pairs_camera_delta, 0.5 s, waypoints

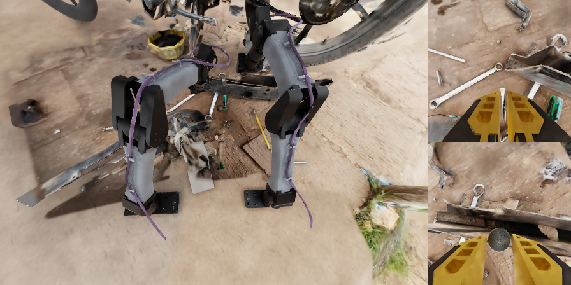R 146 -348 584, -7 -15 99, 100 -5 6, 33. L -80 -279 620, -15 -21 97, 96 -25 10, 7. Camera 589, 2 -33 -94

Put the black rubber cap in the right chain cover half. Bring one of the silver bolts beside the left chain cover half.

R: position x=+95 y=-7 z=-5 rotation rx=-0.1 ry=+0.6 rz=+6.5 grip=-33 | L: position x=+5 y=+21 z=+19 rotation rx=+1.6 ry=-7.2 rz=-12.4 grip=-7
